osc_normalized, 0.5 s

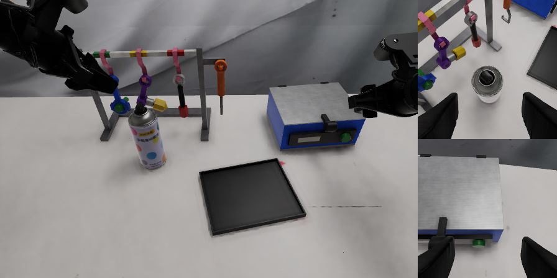R 448 -309 158, 71 2 -71, 5 -100 2, 60. L 419 185 256, 46 -43 -78, -73 -68 -6, 59. Camera 16 -12 480, 73 4 -68, 1 -100 -5

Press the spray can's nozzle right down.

done
